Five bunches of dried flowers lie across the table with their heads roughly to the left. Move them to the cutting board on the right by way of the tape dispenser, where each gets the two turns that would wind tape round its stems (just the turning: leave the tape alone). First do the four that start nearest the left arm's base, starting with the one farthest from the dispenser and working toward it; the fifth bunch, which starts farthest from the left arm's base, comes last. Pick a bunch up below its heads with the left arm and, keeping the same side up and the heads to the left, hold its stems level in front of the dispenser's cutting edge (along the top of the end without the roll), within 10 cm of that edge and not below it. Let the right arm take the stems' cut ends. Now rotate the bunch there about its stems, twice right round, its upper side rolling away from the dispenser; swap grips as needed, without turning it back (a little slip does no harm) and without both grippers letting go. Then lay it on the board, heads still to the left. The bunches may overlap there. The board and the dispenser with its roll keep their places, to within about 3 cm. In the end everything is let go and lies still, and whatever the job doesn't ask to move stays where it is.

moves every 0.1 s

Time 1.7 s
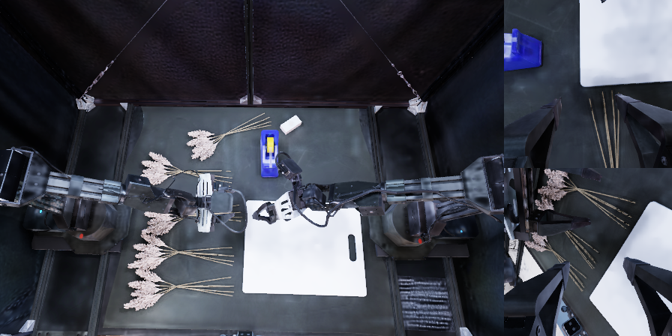C570 R504703289428569499563567539056 L486715300569571515500521402056

R500497506502501501500 L500500497500500501487
R499494511503502501500 L501501494499499501487
R499495526507503502500 L501502483497498503492
R498496539510505504500 L503501472496498504500
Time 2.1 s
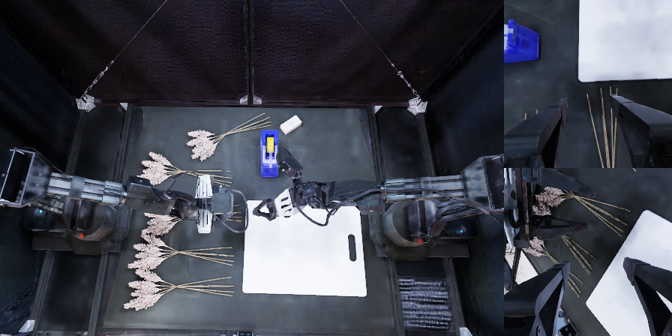C570 R504703294427569504564565541056 L485716298566574516502519402043

R500498554515506506500 L502500456495498506500
R504503562518506507500 L500501447494497509500
R507505561518505507500 L494503439493498511500
R510505557518504506500 L488504435492498512500
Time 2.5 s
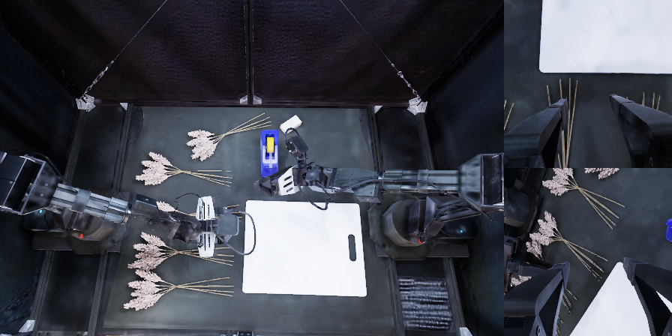C570 R505704315423560522562561549056 L483719281555582513504512401043

R512504548517501506500 L481503432492499514500
R514504542515499506500 L476503430492500515500
R516505534513497506500 L468502429493501516500
R517507528512496506500 L463501428493502517500
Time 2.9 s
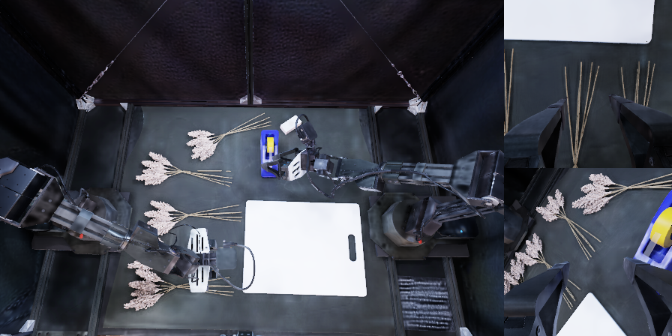C570 R511706329419550531558556560056 L474722258538592506504505400043

R518508519510494506500 L463500437495503516500
R519507514508494507500 L466498446495503513500
R521508507505493507500 L476497462496502509500
R521509502503492507500 L484496473497502506500
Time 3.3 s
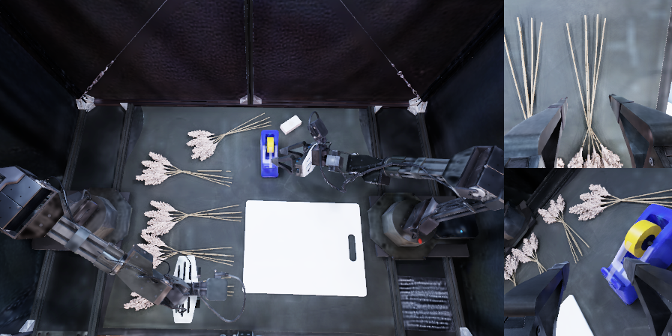C570 R517709334413541529548554569056 L463723243523597501501500400043

R522508496501491508500 L493495484498501502500
R523508492499492509500 L498495490
R523506487497492510500 L500495492
R523505483495492511500 L501495493
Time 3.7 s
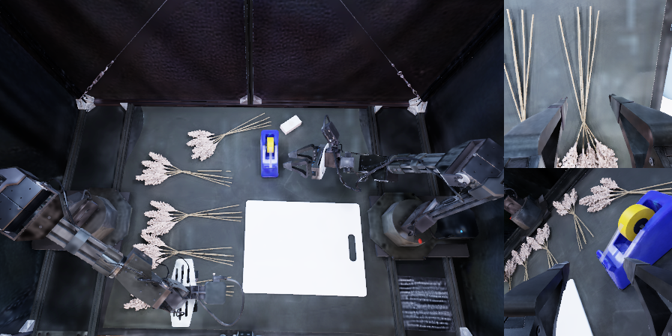C570 R525712331407531519535560572056 L461723241521598500501500400043

R524502480493492513500 L501495493
R525500478491492513500 L501495493
R526495477490493515500 L501496494
R526492476489493516500 L500498497
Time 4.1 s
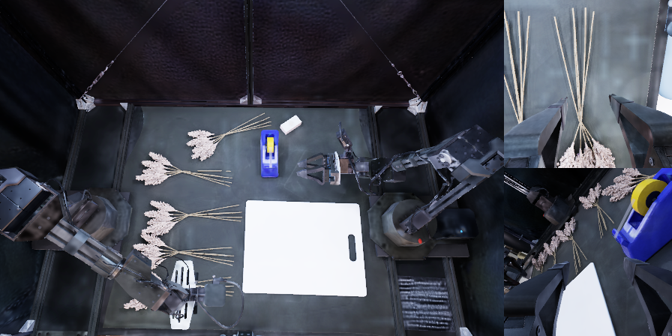C570 R534711323402517507517572567056 L461722240521598499500499400043

R523493479490494514500 L501498498
R520493483491496513500 L501498499
R514498487493498509500
R510502491495499507500
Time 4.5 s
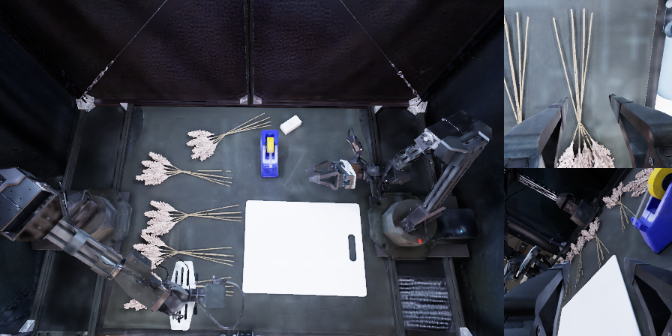C570 R540710319400503501503580560056 L462722239522598499500499400043

R505502495497499503500
R503501497
R502500498
R502500498
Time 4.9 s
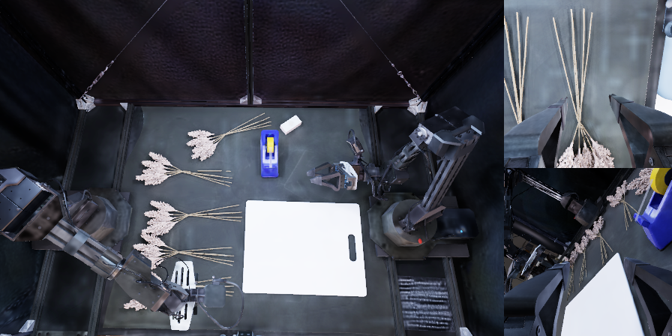C570 R540710318400501500501581559056 L462722239522598499500499400043

R502500499
R502500499
hold
hold
hold
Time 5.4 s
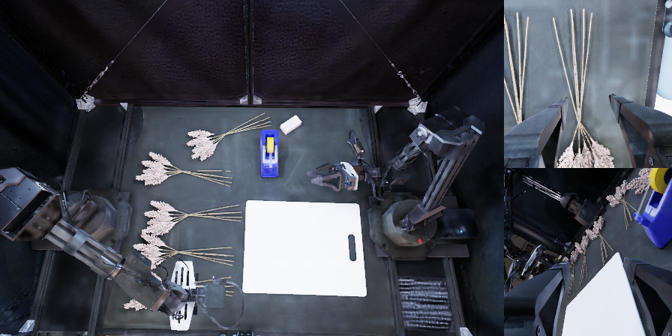C570 R541710317400501501501581558056 L462721239522598499500499400043

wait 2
L492502503501500502500
L484504505502500504500
L471512509503500508500
L461521514503500511500
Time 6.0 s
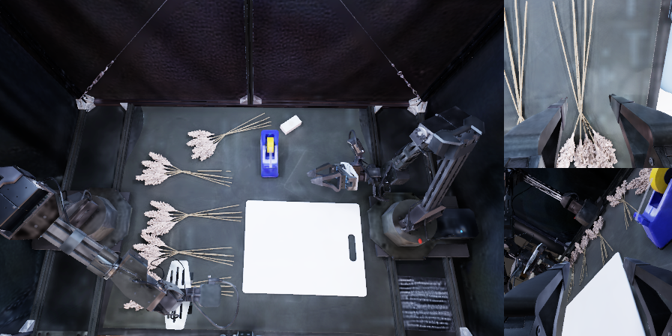C570 R541710317400501501501581558056 L458722240519598500500500400043

L463530514504500511500
L471535512504501510500
L482533508503501507500
L489530506503501505500
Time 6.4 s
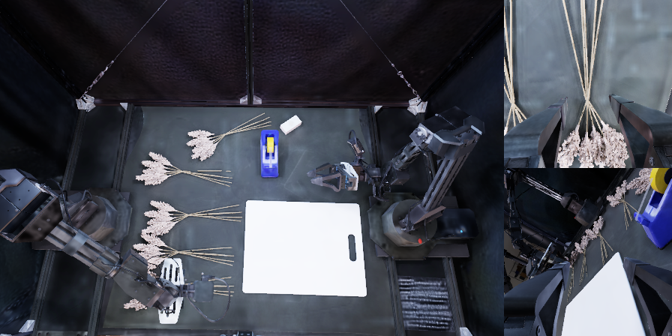C570 R541710317400501501501581559056 L449732243509600503500503400043

L493523505502500503500
L494519505502500503500
L494516505
L495514505
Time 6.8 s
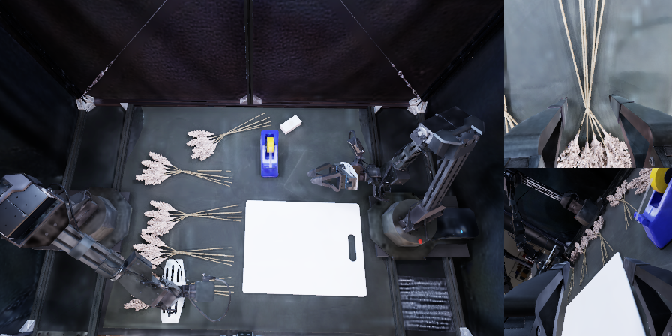C570 R541710317400501501501581559056 L448736243508600503499503400043

L494514505501500502494
L494515505502500502494
L494512505502500502500
L494509505502500502500
